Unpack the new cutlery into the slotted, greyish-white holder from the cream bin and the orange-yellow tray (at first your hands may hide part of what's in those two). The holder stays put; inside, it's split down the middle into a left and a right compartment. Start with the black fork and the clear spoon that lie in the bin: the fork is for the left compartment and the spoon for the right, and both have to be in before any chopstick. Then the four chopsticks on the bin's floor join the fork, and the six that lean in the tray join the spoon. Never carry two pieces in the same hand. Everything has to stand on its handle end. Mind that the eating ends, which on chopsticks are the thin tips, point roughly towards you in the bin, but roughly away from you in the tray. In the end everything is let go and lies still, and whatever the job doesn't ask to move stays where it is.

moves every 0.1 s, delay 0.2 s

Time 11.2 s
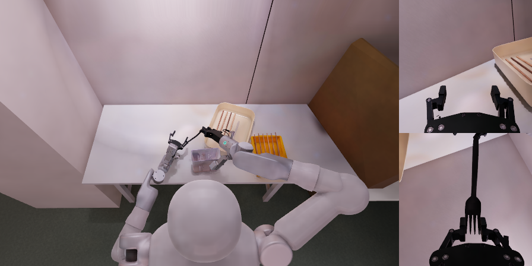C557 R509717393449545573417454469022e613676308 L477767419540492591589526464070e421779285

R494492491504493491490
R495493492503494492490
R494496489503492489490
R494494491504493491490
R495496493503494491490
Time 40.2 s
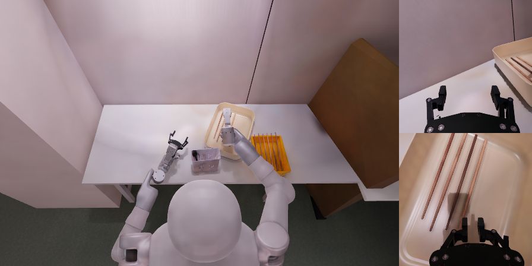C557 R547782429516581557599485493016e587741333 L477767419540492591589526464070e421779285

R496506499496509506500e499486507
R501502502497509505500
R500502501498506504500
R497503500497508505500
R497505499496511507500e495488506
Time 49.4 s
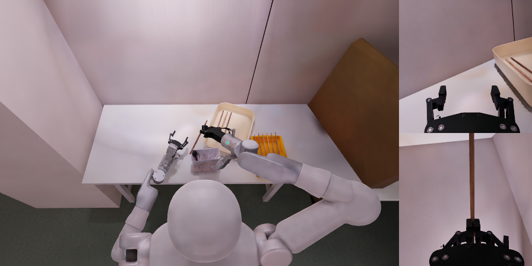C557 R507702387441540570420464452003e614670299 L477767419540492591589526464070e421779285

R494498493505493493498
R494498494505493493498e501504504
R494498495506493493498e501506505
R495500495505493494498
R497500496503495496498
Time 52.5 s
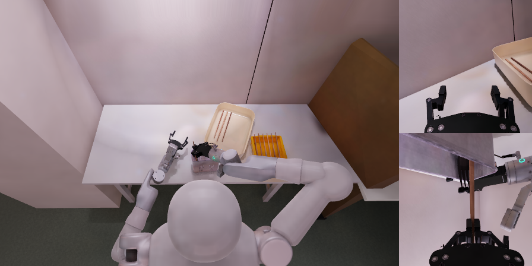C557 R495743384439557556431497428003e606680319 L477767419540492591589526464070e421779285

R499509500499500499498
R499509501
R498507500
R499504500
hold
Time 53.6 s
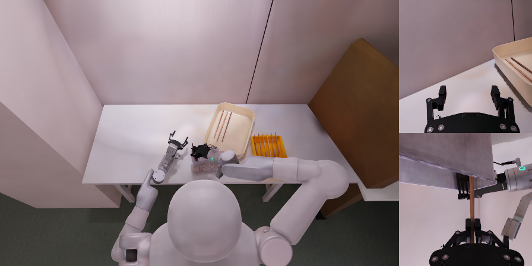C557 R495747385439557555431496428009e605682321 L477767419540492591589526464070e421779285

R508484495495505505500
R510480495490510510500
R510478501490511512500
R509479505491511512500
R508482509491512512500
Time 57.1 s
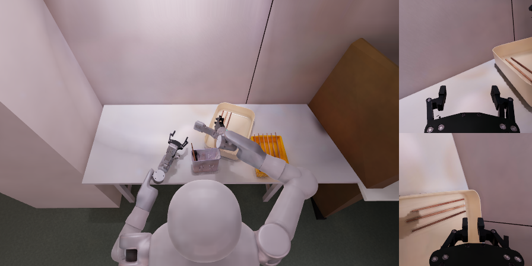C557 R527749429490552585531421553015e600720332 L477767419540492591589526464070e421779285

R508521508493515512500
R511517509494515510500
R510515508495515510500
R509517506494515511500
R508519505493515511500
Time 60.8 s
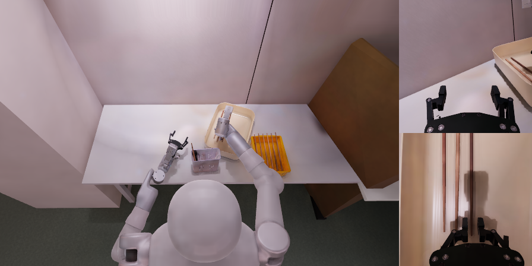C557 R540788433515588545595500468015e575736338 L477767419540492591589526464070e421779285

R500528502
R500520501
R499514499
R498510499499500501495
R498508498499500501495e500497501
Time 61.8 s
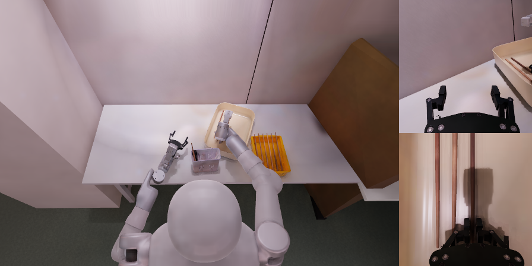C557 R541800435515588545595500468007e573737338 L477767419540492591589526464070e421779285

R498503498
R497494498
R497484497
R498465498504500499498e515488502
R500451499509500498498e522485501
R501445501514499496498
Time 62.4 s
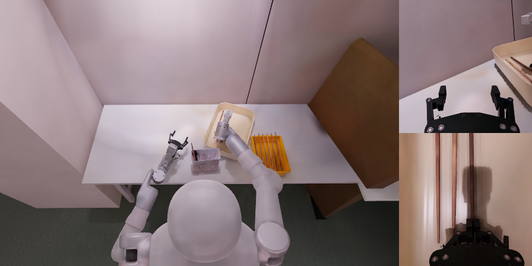C557 R541796434516588545595500468003e574736338 L477767419540492591589526464070e421779285

R499446500517499495498
R499469500511500497498
R499491500503500500498
hold
hold
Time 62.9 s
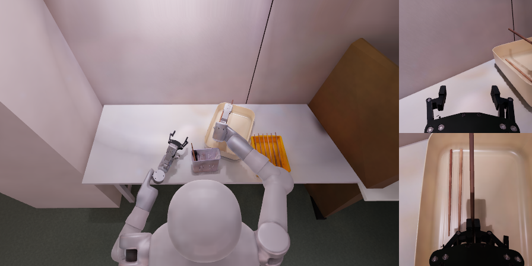C557 R540775434520577561595501468003e583731338 L477767419540492591589526464070e421779285

hold
R504491502503494494498
R505482504506488488498
R505477504507487487498
R505477504506487487498
R505477504507487486498e515478499
R504476503507487486498e515477499
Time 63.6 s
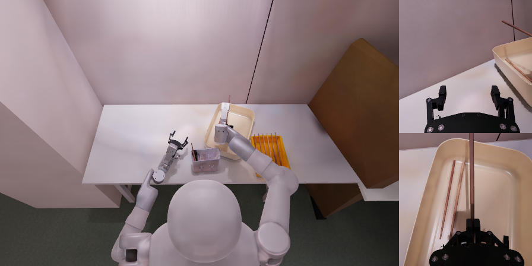C557 R542768435522569569598487482003e587728337 L477767419540492591589526464070e421779285

R505473503507487486498
R504474502507488486498
R503476501507488486498
R502476500507487487498
R503475499507487486498
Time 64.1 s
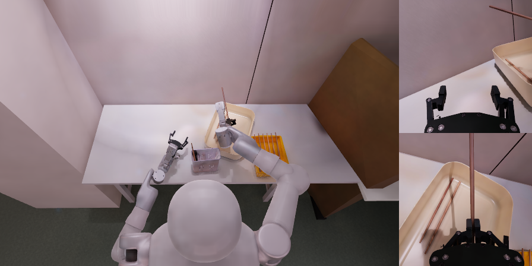C557 R544756436519553582592460504003e595719335 L477767419540492591589526464070e421779285

R502475498506487486498
R500475497506488486498
R501474496507488486498
R499475495507487486498
R500475494507488486498
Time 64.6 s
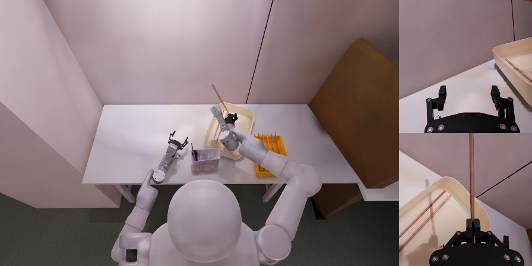C557 R544745436511541590577439518003e602712332 L477767419540492591589526464070e421779285

R498475492506488486498
R497475491506488486498
R497473491507488486498
R496474490507488486498
R495474489507489486498
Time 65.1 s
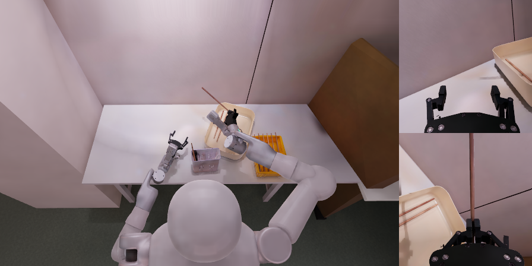C557 R542733432499530595553419526003e608703326 L477767419540492591589526464070e421779285

R495475488507489486498
R494475487507488486498
R494475486507488486498
R493475485507488486498
R493475484507488485498
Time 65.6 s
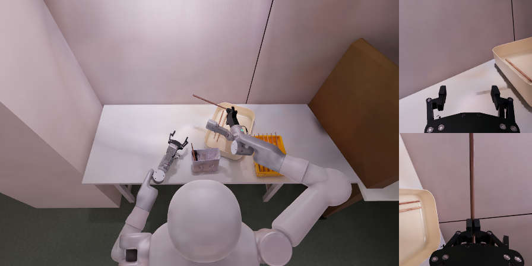C557 R539721426484521596524406525003e613692318 L477767419540492591589526464070e421779285

R492476484507489485498
R492476483507489486498
R491478482507488486498
R492479482507489486498
R491480481507489486498
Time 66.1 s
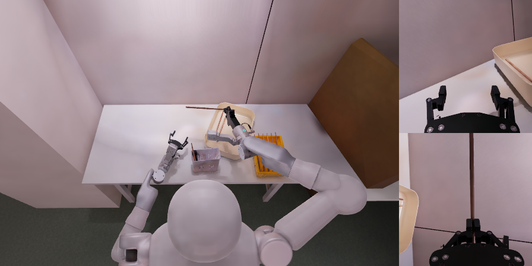C557 R533710417467518593492402516003e616683309 L477767419540492591589526464070e421779285

R490480481507488486498e508497485
R490482481507489486498e509501487
R489484480507489486498
R488485479507488486498
R489486480507489486498
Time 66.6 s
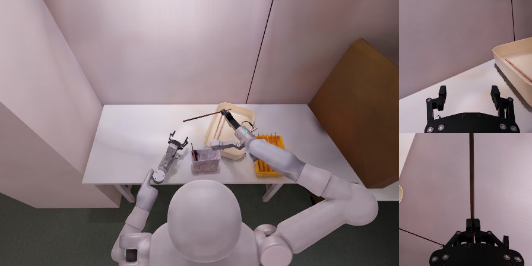C557 R528702408453519586463407501003e620680301 L477767419540492591589526464070e421779285

R489489480508490485498
R488490480508489485498e505505495
R488493480507489486498e506508498
R487495481506489487498
R486500481507489485498
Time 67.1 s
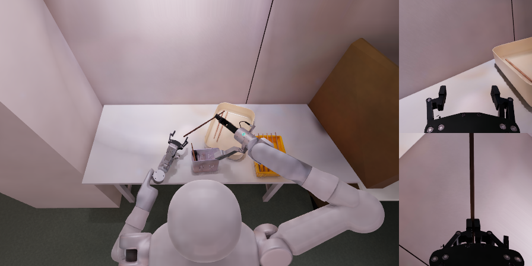C557 R521697397442524578441422479003e621678296 L477767419540492591589526464070e421779285

R485498482508489485498
R485502483508490485498e498499503
R486504484508490485498e498501506
R485508485507489486498
R487508487508490485498
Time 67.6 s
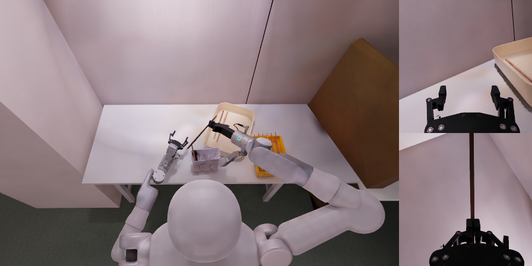C557 R514697388435532569428445458003e621677296 L477767419540492591589526464070e421779285

R492504493505494491498
R493503494505495492498
R492505494507493489498e497501507
R492504494506494491498e498502507
R494505496505495493498
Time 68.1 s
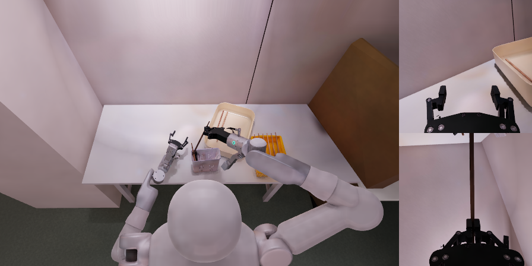C557 R509701383434540563425466443003e619676297 L477767419540492591589526464070e421779285

R494505496505494491498
R493505496505494491498
R496502498504497494498
R496502498506496492498
R494503499509493489498e495498506
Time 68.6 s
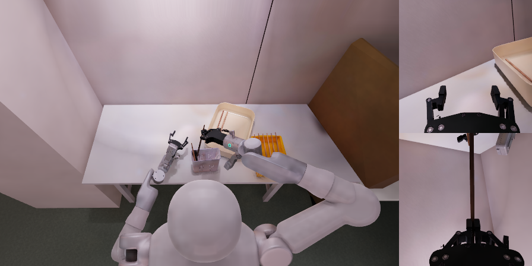C557 R506704381434544561427483433003e617675300 L477767419540492591589526464070e421779285

R494502499507494491498e496500507
R497502499502498497498
hold
hold
hold
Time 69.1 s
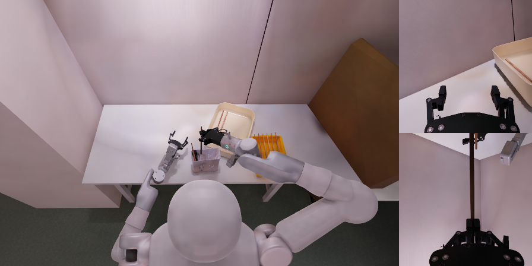C557 R504705381436547560431498428003e616674301 L477767419540492591589526464070e421779285

hold
R499515501499500499498
R498530503498500499498
R499537503497500498498
R500538503496500498498
R499538503496500498498
R499540503497500498498e499514515
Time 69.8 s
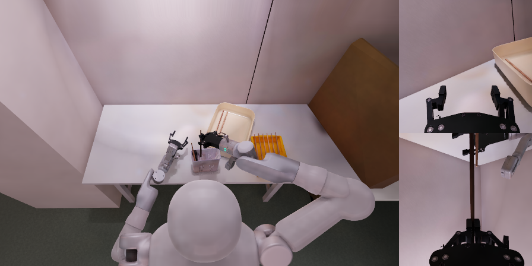C557 R504715382436549559431497428003e615676304 L477767419540492591589526464070e421779285

R499526502e500512511
R499526501497499500498
R499530503497500499498
R501537503496500498498
R500526502
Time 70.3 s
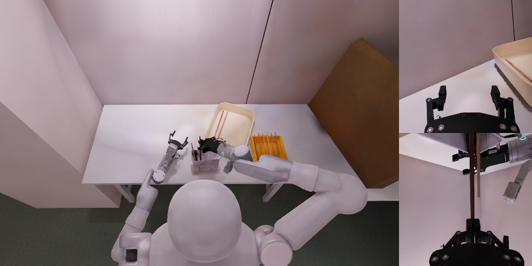C557 R503730384437553557431495428003e615681310 L477767419540492591589526464070e421779285

R500521502
R500519502499500499498
R500519502
R500515502498500499498
R500512501
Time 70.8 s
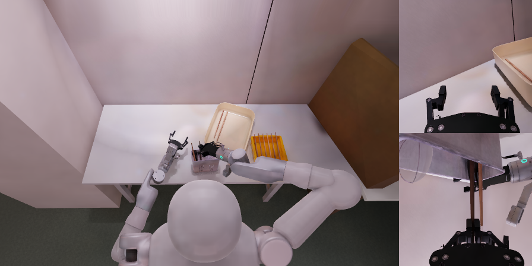C557 R503742385437555555431494428003e613684314 L477767419540492591589526464070e421779285

R500510501e500508504
R500509501e501508504
R501508502
R501507502
R501507502499501500498
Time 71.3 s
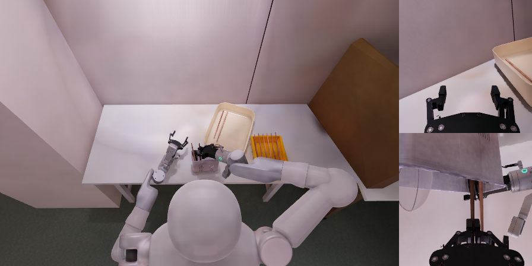C557 R502748385438557554431493428003e612686316 L477767419540492591589526464070e421779285

R501505501
R500502501
hold
hold
hold
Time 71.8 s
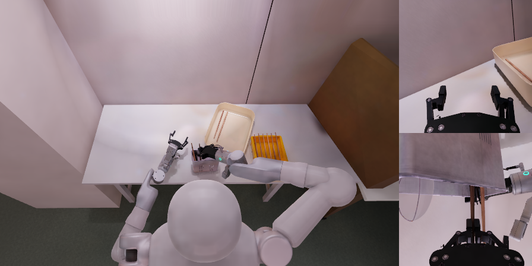C557 R503749385438557554431493428003e612687317 L477767419540492591589526464070e421779285

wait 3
R501500500500500500514
R501500500500500500513
R504495497500500500509
R506491495
R509485496495504505500
R510481497490508510500
R510479503490510513500
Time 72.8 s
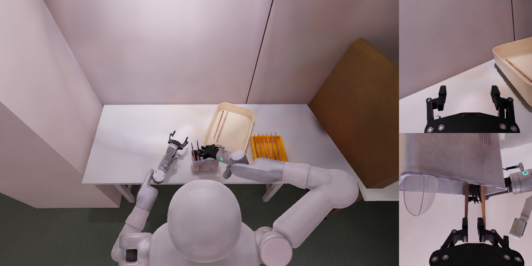C557 R504748384438558553430490429015e614687315 L477767419540492591589526464070e421779285

R510480507491511513500
R510483510491512512500
R510485513492512512500
R509488514492512513500
R509491515492513513500
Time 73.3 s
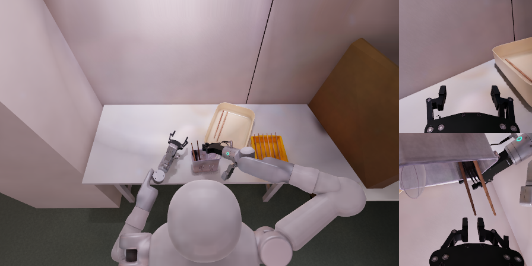C557 R509740386436553556423462448015e619689310 L477767419540492591589526464070e421779285

R509492515492513512500
R509493515492513512500
R509495516493513513500e503512501
R508497516493513512500e502513503
R508500516492513512500
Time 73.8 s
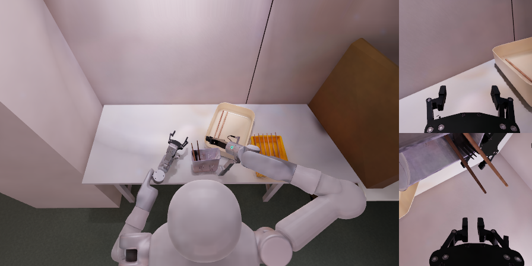C557 R514735394438547564426438474015e621692309 L477767419540492591589526464070e421779285

R507499517493513512500
R507501517493514512500
R506502515493514512500
R506503515493513512500
R505503516494513512500
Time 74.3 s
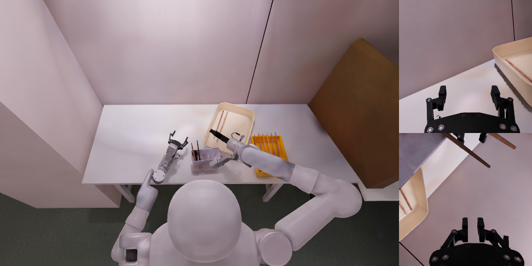C557 R519735404447542574442419504015e620697312 L477767419540492591589526464070e421779285

R505505516494513512500
R504506514493513512500
R505507515493514512500
R504507515494514511500
R504508514494513511500
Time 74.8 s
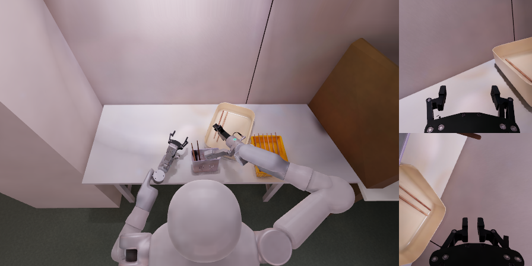C557 R523738411457540581463411525015e618701316 L477767419540492591589526464070e421779285

R503508513493513512500
R504510514493514512500
R503510514494514512500
R503511513494514512500
R503512512493514511500
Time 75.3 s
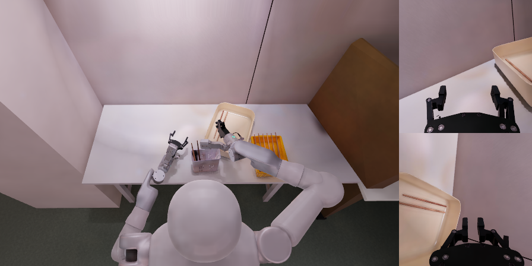C557 R527742419471542586492409542015e613707322 L477767419540492591589526464070e421779285

R502513511493514511500
R502513512494514512500e486527510
R502515511493514512500
R503517510493514512500
R502516510494514511500
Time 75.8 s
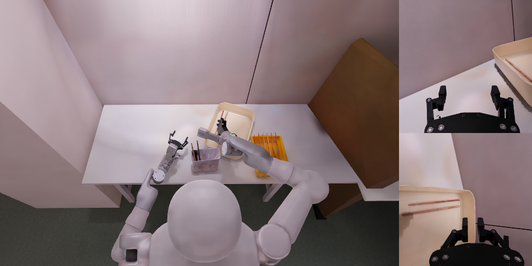C557 R529749425485547587523416549015e607717328 L477767419540492591589526464070e421779285

R502517509493515511500
R501518508493515512500
R501518508493514512500
R503516509493515511500
R503514509494515511500
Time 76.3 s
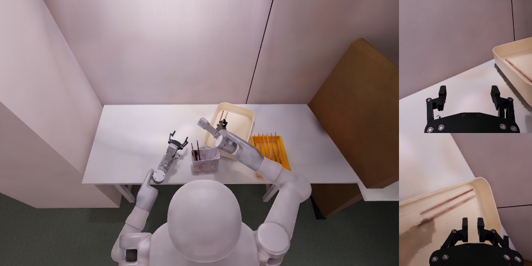C557 R531758430497556583554431548015e597730332 L477767419540492591589526464070e421779285

R501514507494515510500
R501517505493515511500
R500516505494515511500
R501518504494515511500
R499518502493515511500e481508503
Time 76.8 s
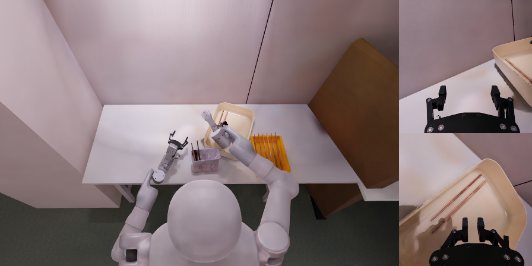C557 R533766433507565575578449536015e588734335 L477767419540492591589526464070e421779285

R499518502493516511500e483501504
R501513504495516510500
R499512502495516510500
R499515500494516511500
R499516500493515511500e489492505
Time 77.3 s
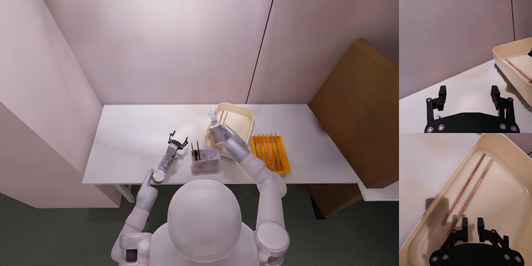C557 R533775434514575565594469516015e578739336 L477767419540492591589526464070e421779285

R500514500494516510500e492488506
R504507503496516507500
R499504501497509505500
R499503500498508505500
R501503501498510506500e497492503
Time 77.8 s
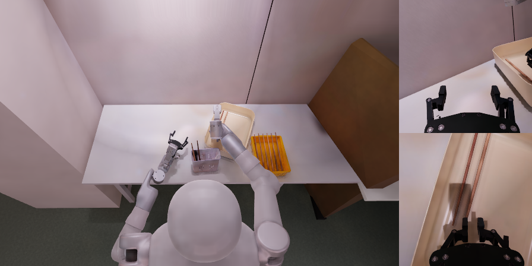C557 R533783433516584552599487492015e571738338 L477767419540492591589526464070e421779285

R500505500497510506500e497490504
R503501502499507502500
R501502501498509504500
R500504500497512506500
R500502501497511505500
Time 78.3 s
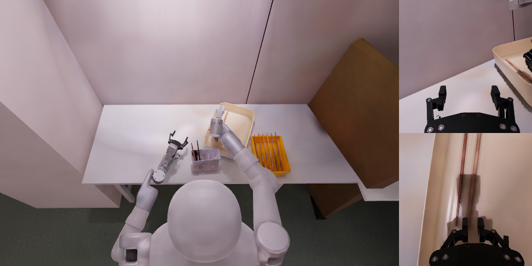C557 R533786433515588546597495477015e569735339 L477767419540492591589526464070e421779285

R499499501499505503500e499491503
R499497501e504492502
R505496503
R503497502
R501497502
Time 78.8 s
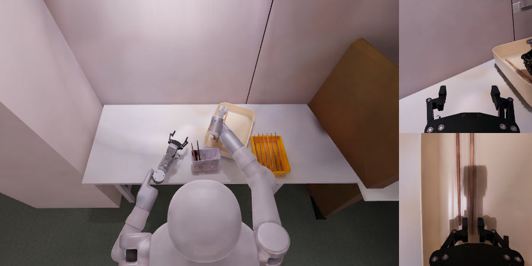C557 R532788433515590541594500466015e567733340 L477767419540492591589526464070e421779285

R501497502
R501498501
hold
hold
hold
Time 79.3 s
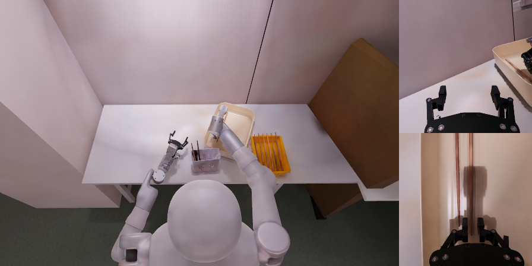C557 R533787433515590542594500466015e567733340 L477767419540492591589526464070e421779285

hold
R500511502
R501523503
R502528503
R501528503
R500519501
R500513498
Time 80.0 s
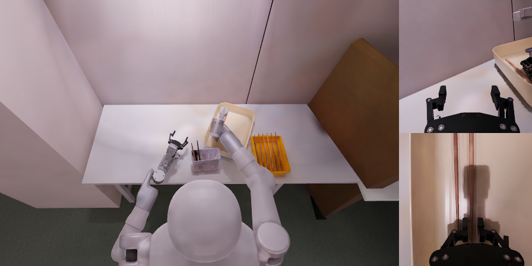C557 R533795435514590542594501466015e565734340 L477767419540492591589526464070e421779285

R500509499500500500495
R499509499499500500495e500496501
R500507499e500494502
R500504499
R500505498500500499490
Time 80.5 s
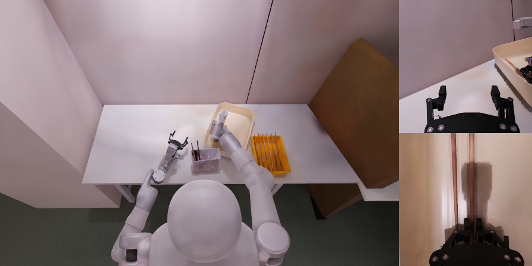C557 R533800436514590542594501466010e564734340 L477767419540492591589526464070e421779285

R500505498500500500490
R499504498
R500503498
R500494498
R500484497
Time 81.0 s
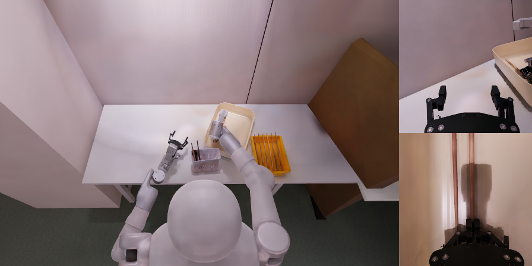C557 R533800436515589542594501466004e565733340 L477767419540492591589526464070e421779285

R499465498504499499498
R499449500508499498498e523484503
R498444501514500496498e526482502
R501443503518500493498
R499467500511499496498
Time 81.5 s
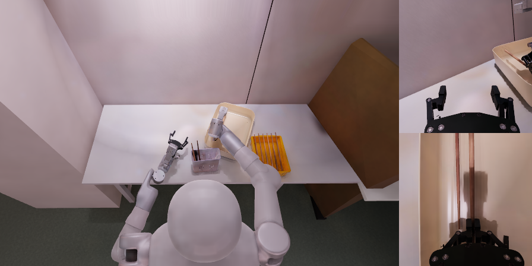C557 R533786434517586548594501466004e571731340 L477767419540492591589526464070e421779285

R500489500503499500498
R502498501
R501498501
hold
hold
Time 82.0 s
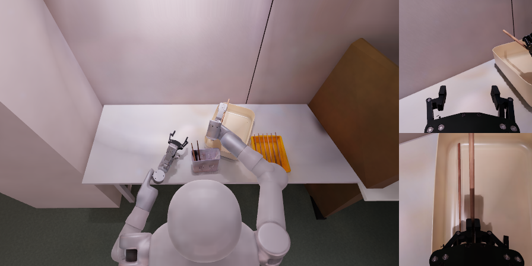C557 R533775434521579558594500466004e576728340 L477767419540492591589526464070e421779285

R504489504503494494498
R509480508505489488498
R512476510506488485498
R511475510506488485498e511477501
R510475509506487486498e513475501
R512472510506487485498
